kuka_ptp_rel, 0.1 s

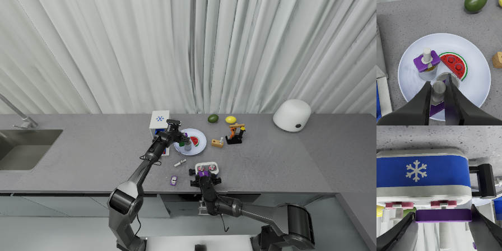R joints 67 87 -55 -63 52 -80, 272 -38 92, 80 7 -59, -8 100 1, 49. L joints -25 102 -102 2 46 -8, 461 81 182, 66 -26 -71, -34 -94 2, 13. Camera -64 31 822, 69 0 -73, -2 -100 -2

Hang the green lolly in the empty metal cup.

R: GRIP(6.9)
L: PTP_REL {A1 -0.37, A2 0.79, A3 -1.03, A4 0.60, A5 0.25, A6 -0.97}
L: GRIP(0.0)
